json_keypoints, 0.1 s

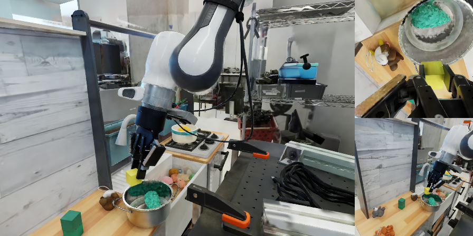R 531 86 124, 12 29 -95, -93 36 -1, 29. Camera 209 417 382, 51 -82 -25, -85 -53 0
{"arm": {"points": [517.0, 52.0, 238.0, 554.1, 77.8, 124.2, 508.6, 95.1, 123.7]}}

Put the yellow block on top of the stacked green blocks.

{"arm": {"points": [520.7, 88.9, 267.3, 550.5, 110.2, 152.6, 534.2, 122.9, 152.6]}}
